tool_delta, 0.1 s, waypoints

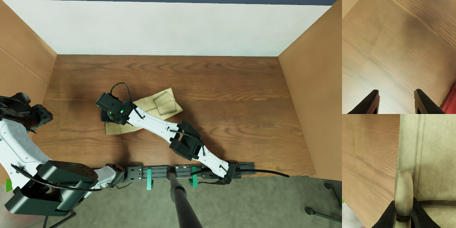R -300 669 204, -68 73 5, 73 67 13, 12. L -501 553 170, -29 88 39, 79 -1 61, 33. Camera 785, 3 95 32, 100 -4 0

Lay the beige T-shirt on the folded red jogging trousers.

R499493514503501499488 L500500500499500501500
